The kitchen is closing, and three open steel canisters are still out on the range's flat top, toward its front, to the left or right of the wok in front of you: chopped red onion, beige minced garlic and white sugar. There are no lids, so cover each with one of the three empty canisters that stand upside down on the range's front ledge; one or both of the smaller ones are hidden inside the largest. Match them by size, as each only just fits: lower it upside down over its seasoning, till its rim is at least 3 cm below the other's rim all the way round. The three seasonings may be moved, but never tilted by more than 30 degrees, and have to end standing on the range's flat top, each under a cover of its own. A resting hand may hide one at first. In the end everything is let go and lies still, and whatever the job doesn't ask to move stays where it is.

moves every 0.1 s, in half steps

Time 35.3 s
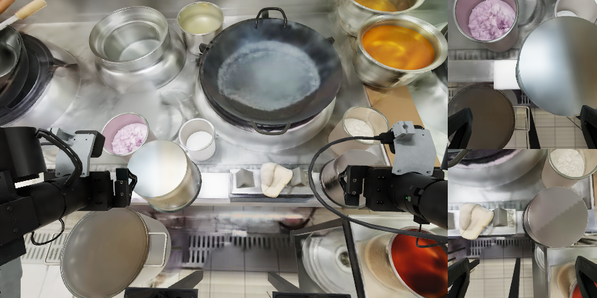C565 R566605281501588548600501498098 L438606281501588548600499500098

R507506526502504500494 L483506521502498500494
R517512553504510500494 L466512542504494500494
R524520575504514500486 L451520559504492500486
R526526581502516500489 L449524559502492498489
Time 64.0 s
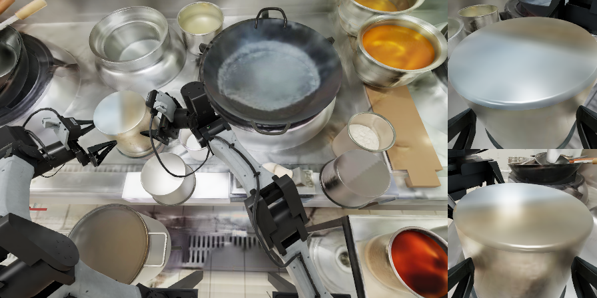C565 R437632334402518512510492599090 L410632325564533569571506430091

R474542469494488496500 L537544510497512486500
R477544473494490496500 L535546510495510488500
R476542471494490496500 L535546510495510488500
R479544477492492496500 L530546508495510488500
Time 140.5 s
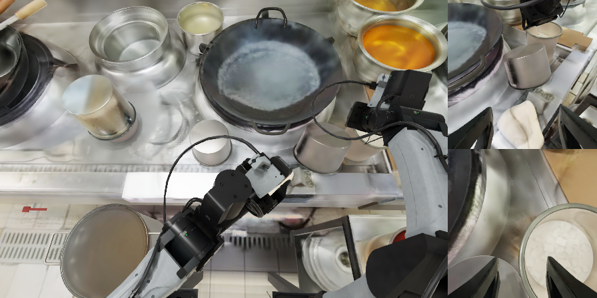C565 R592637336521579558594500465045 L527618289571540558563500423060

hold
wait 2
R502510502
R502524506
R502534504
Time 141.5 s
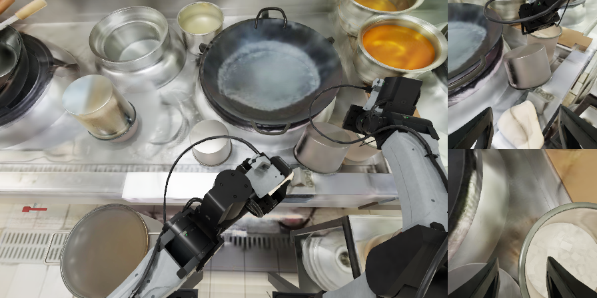C565 R593642338521578559594500465045 L527618289571540558563500423060

R502522500
R502522500
R502524500
R502524498
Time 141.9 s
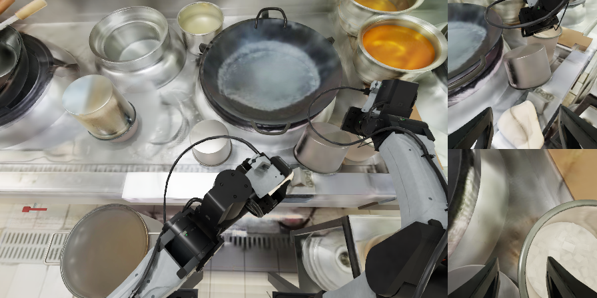C565 R593644338522578559594500465045 L527618289571540558563500423060

R500518498
R502512498
R502508500
R502508500
R502508500
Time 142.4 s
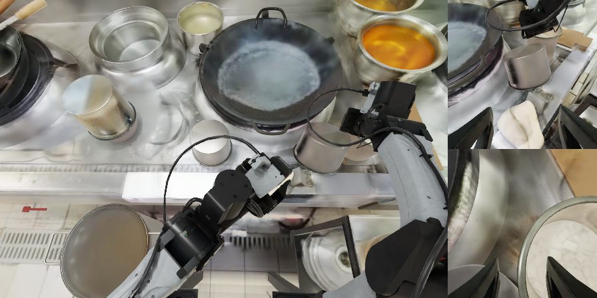C565 R593645338521578559594500465045 L527618289571540558563500423060

R502506500
hold
hold
hold
hold
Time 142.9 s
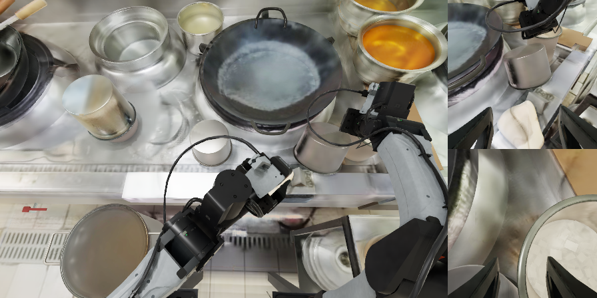C565 R593646338521578558594500465045 L527618289571540558563500423060

R500500500500498500460
R500500500500498500460
R498500500500500500480
R496502500498500502492
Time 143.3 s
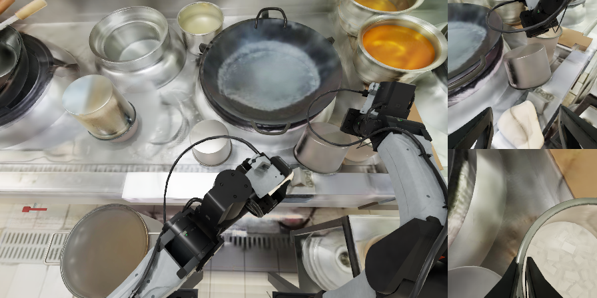C565 R594646338522578558594499465009 L527618289571540558563500423060

R496502498498500502492
R498500500500500502492
R498488502
R498474506
R498464530500496502492
R499456554504494502492
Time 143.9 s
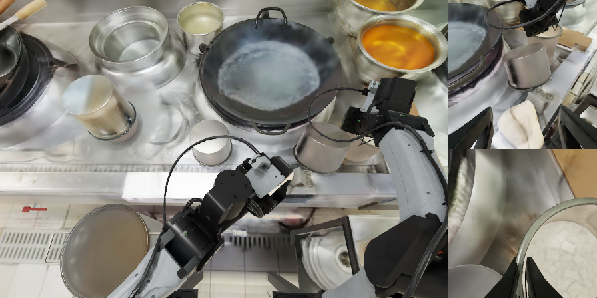C565 R594645339521581555594498466008 L527618289571540558563500423060

R500462580508490500492
R497468596512486499492
R494484582512488499493
R493500558510488497493
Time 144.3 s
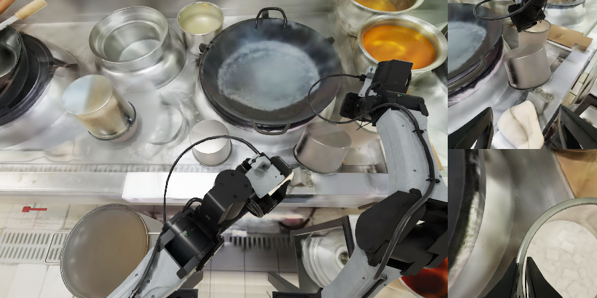C565 R594645350519580556595499469008 L527618289571540558563500423060

R496508532508492498493
R497514522506494500492
R497514516504494500532
R497512512502494500532
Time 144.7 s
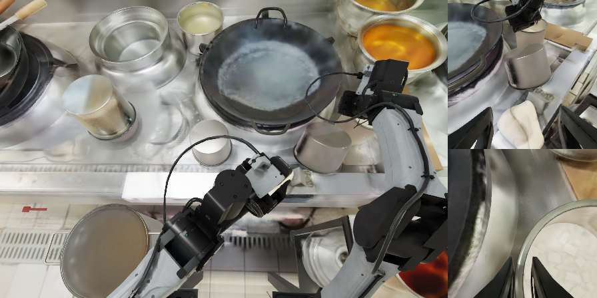C565 R594645353519579559595500470018 L527618289571540558563500423060

R496512506500496500521
R498506504
hold
hold
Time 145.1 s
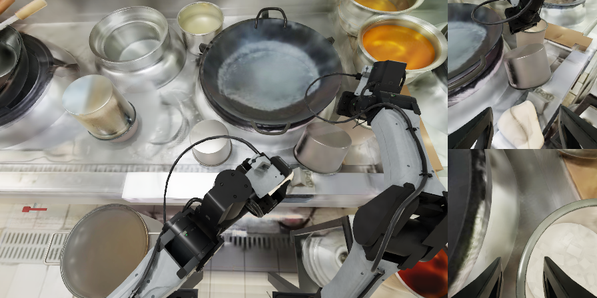C565 R593647354518579559596500471039 L527618289571540558563500423060

R498476498
R498452492
R497426490
R500396500510498497500
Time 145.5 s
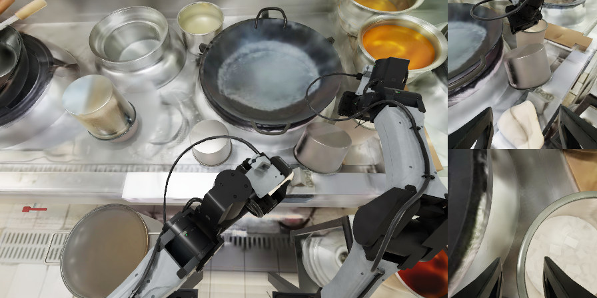C565 R593644351517581556596500471039 L527618289571540558563500423060

R500414506512498497500
R500440506510498497500
R500462502506498498500
R500466502
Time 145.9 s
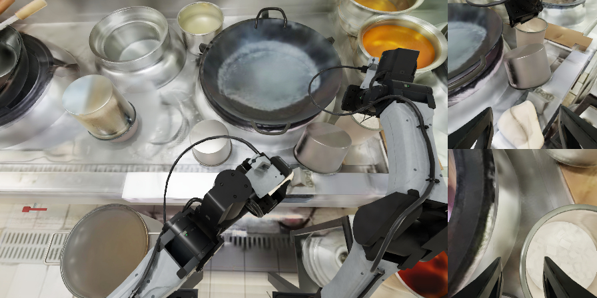C565 R593639352516580557596500472039 L527618289571540558563500423060

R500466504506500498500
R500466504506500498500
R502474504
R502486500
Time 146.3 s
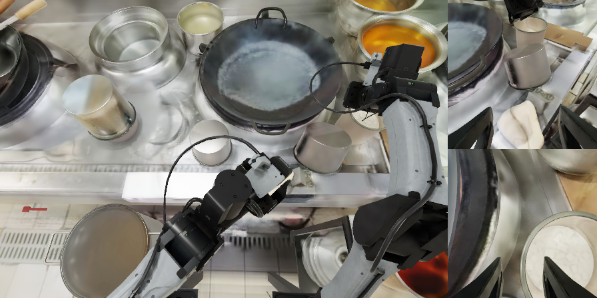C565 R593636353517579559596500472039 L527618289571540558563500423060

R500492498
R500492498
R500492498
R502492498
R502492498
R500492500
R500492500
R500492500
R502494500
R502494498
R500494500
R500496500
R500494500
R500496500
R500496500
R500496500
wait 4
R497494488506492502505 L508508508498500498500
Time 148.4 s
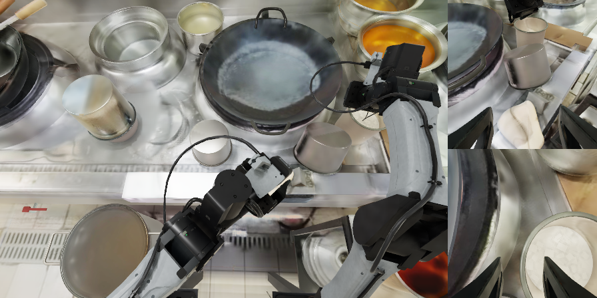C565 R593635353517579560596500472040 L527618289571539558563500423060

R497490476510486501505 L517516515496500496500
R494490456514476505508 L527530523492500496507
R493494444516468507507 L536550530488500499507
R491502436515462511510 L542552530486500497507
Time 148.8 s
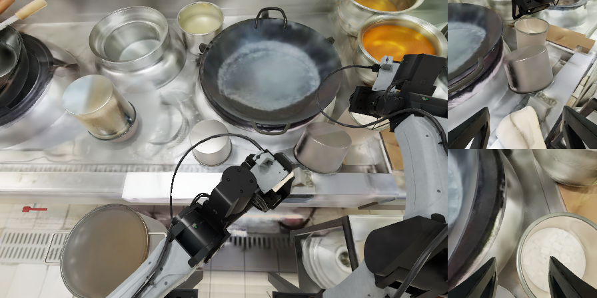C565 R593630346511571569598503482051 L531622293571539558564499423067

R484510433515456513507 L544546528486500493500
R478514433515452515509 L547538523487502491507
R474516429515450517506 L551536519487504491505
R472518429517450521509 L553534515487504491506
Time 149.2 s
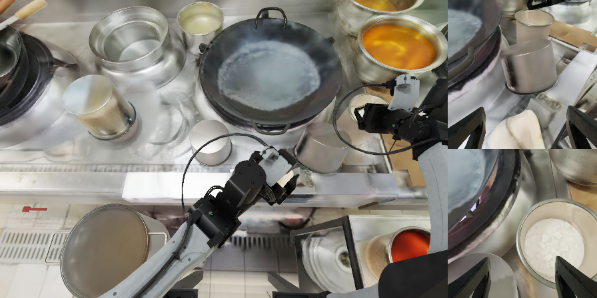C565 R594629335493565576600509502062 L535630297571540558565494424075

R470520428517448523507 L555532513487504489505
R470524430517448525510 L557530513487506489507
R466528430517446525507 L561532511487506489505
R462536434516446527509 L561532515487508489506
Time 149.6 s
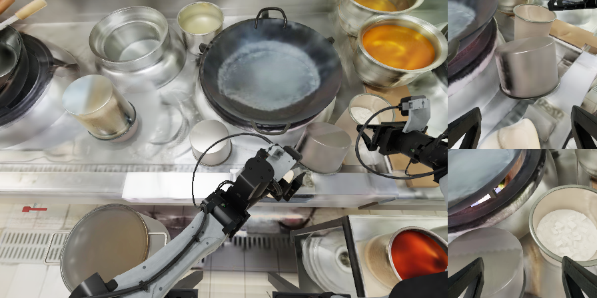C565 R594630325473558577596517520073 L540635300572540556565489424082

R463540440518446527507 L563534517485508491500
R465550454518446529510 L563532525485508491507
R468570464516446531507 L564530529487508489505
R473584481514448533509 L564528537487510489506
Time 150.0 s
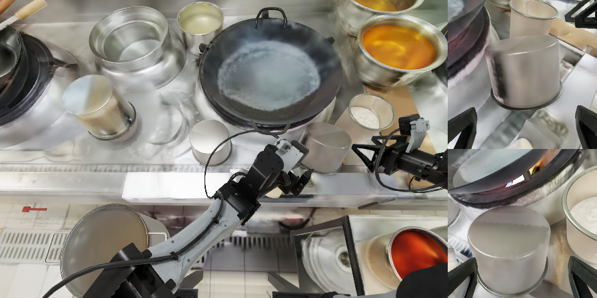C565 R589637315444549567583533545087 L548642306575540553563483424091

R480576493520450529507 L560532543485510491505
R490546505525464517500 L548522527490508493500
R495542512529472512506 L538518530490506493500
R495538510523476513505 L536516532490506495500
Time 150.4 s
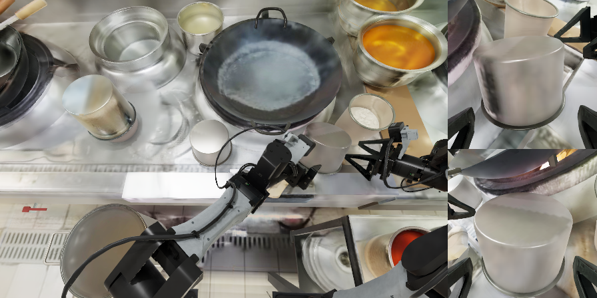C565 R586643314428540556569538561095 L554645311578540549560479423094

R495546510517478517500 L536518536490504495500
R497548510513484513500 L527522525490504497500
R495544512513490509500 L525524517492504496505
R493534514511492509500 L525522517492504496505
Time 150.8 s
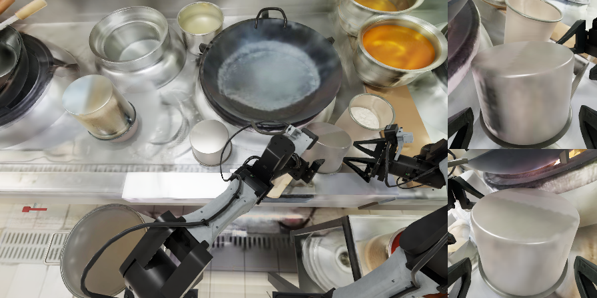C565 R586647314422535551562537569096 L557646315578540548559477423097

R491532513505494512500 L525520517492504496500
R489538513501496514500 L523518517492502498500
R487538511499498514500 L521518513492502498500
R481534513497498514500 L521518513494502498500
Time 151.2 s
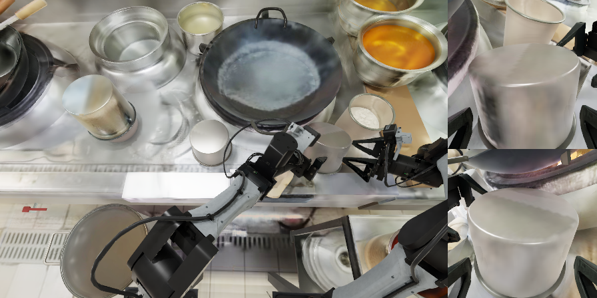C565 R586648315421533551560535571096 L559647317579539547558476422098

R479532515497498514500 L523522511494502498500
R479532515497500512500 L523524509494502498500
R485532511495502514500 L518520507494502498500
R486532505491502517500 L516516503494502498500
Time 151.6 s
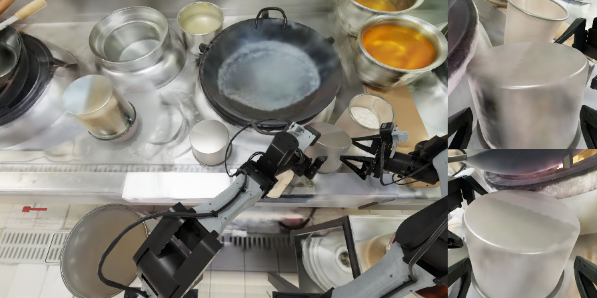C565 R585649317420533550560533573096 L560649318579540547559476423098

R486530501491502517500 L516510503494502498500
R486532501491502517500 L516510503494502498500
R486532501491502517500 L514512503494502498500
R488530499491502515500 L514516501494502498500
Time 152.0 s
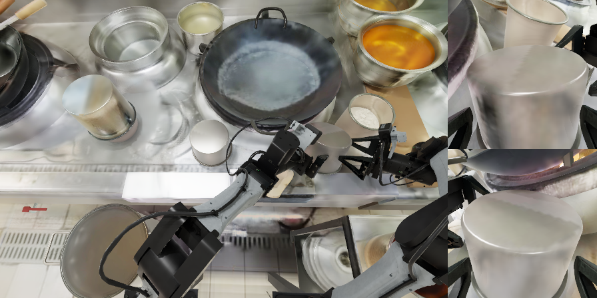C565 R584650317419531550559536572096 L561648318579539547559475423098

R492524498493500510500 L512516497494504500500
R496512500496500506500 L508510498
L506500498
L504500498
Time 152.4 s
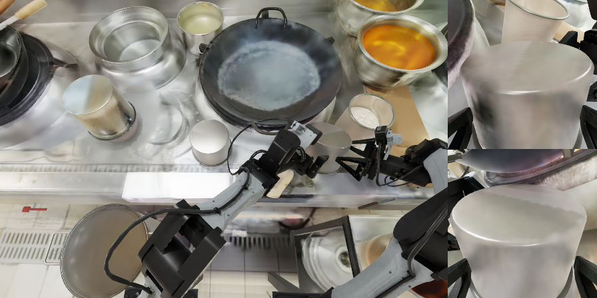C565 R583653317419529550558540571096 L562650318579540545558474423098

hold
hold
hold
R500498500500500498483 L500500500500500500482
R500498500500500498483 L500500500500500500482
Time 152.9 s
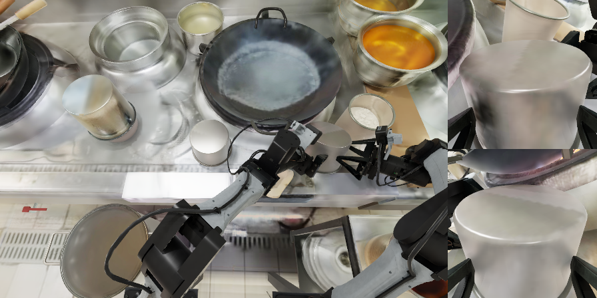C565 R584653317419529551558540571086 L562650319579540545558473423089

R500498498500498498490 L500500498500500500489
R492498498 L502502496500500500495
R492498498 L502502498500500500495
R492498498 L502502498500500500495
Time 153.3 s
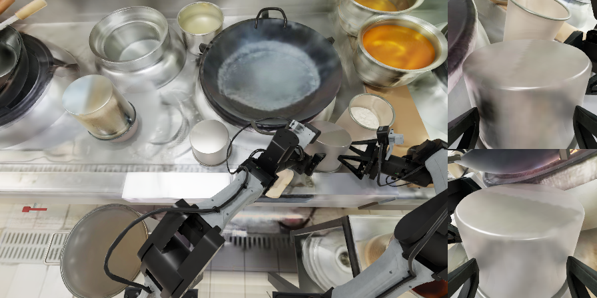C565 R584653317419529551559539571082 L561650319579540545558473423085

R492498498 L502502498500500500505
R492498498
R492498498
R492498498
R492498498
R492498498
R492498498
R492498498
R492498498
R492498498
R492498498
R492498498
R492498498
R484494501 L511500487500504498500
R474490503498494500500 L523496477502508494500
R464488502494492504500 L534494464502514492500
R454486503494492506500 L545492451499518490500
R456486502494492506500 L543490452500518492500
R456486502494492506500 L544490454502518492500
R456484502494492506500 L544486454502518492500
R456482502494494506500 L544484454502518492500
R458476500496494506500 L543474452503518490500
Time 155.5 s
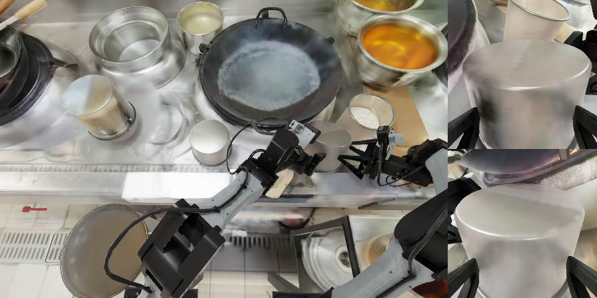C565 R584653317419529551559539571082 L561650319580540545558473423085

R458470498496494504500 L545466449505518490500
R460462494498492502500 L545460443507518490500
R463456488500492500500 L547456437509518489500
R465454482502492496500 L548446433513518489500
